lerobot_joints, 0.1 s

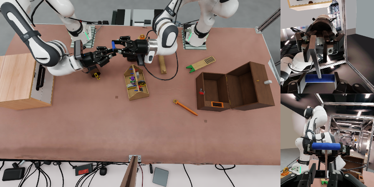R joints -45 21 64 -130 83 101 -149, 408 -122 374, -27 96 12, 96 25 14, 30. L joints -38 14 -10 -122 -148 114 -13, 406 -108 420, 20 -95 26, 96 24 13, 58. Camera 836 32 936, -32 -1 -95, -2 100 0
{"right_j1.pos": -44.7, "right_j2.pos": 21.4, "right_j3.pos": 64.1, "right_j4.pos": -130.2, "right_j5.pos": 83.2, "right_j6.pos": 101.0, "right_j7.pos": -148.6, "right_grip.pos": 34, "left_j1.pos": -38.5, "left_j2.pos": 14.1, "left_j3.pos": -10.2, "left_j4.pos": -122.5, "left_j5.pos": -147.7, "left_j6.pos": 114.2, "left_j7.pos": -12.5, "left_grip.pos": 65}

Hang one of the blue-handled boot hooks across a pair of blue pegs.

{"right_j1.pos": -42.6, "right_j2.pos": 22.7, "right_j3.pos": 64.7, "right_j4.pos": -129.5, "right_j5.pos": 85.8, "right_j6.pos": 103.3, "right_j7.pos": -148.8, "right_grip.pos": 34, "left_j1.pos": -38.4, "left_j2.pos": 13.7, "left_j3.pos": -10.2, "left_j4.pos": -122.6, "left_j5.pos": -147.6, "left_j6.pos": 114.3, "left_j7.pos": -12.6, "left_grip.pos": 19}
